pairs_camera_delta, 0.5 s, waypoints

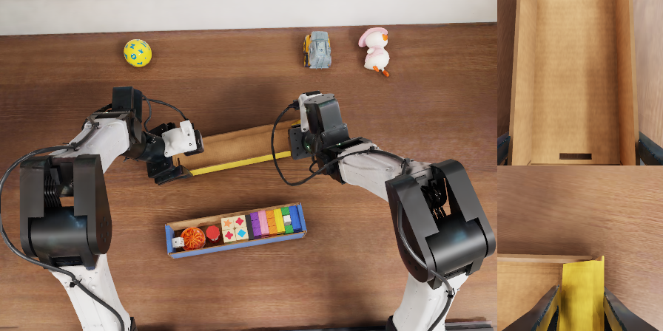R 118 -74 964, -21 -26 94, 97 -21 16, 31. L -143 -13 952, 53 19 82, 21 91 -35, 73. Camera 896, 0 -37 -93

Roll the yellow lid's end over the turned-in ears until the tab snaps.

R: position x=+2 y=+2 z=-1 rotation rx=+0.5 ry=+1.3 rz=+0.3 grip=-8 | L: position x=+6 y=+1 z=+2 rotation rx=-0.1 ry=+0.7 rz=+0.8 grip=-4
